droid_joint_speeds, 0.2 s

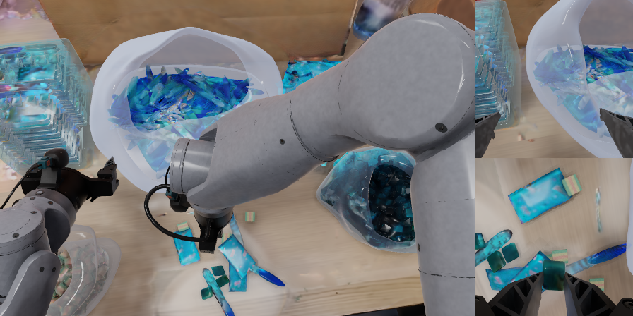R joints 19 -86 -53 -96 111 39 1, 346 -11 95, 1 0 -100, 96 -28 1, 14. L joints 97 -55 -82 -125 -52 51 28, 459 199 203, 80 -12 -58, -15 -99 0, 83. Camera 97 -15 843, 46 -7 -88, -14 -99 0

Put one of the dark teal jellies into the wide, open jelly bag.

[-0.02, -0.01, -0.01, 0.02, -0.01, 0.00, 0.00, 0.84, 0.00, 0.00, 0.00, 0.00, 0.00, 0.00, 0.00, 0.00]
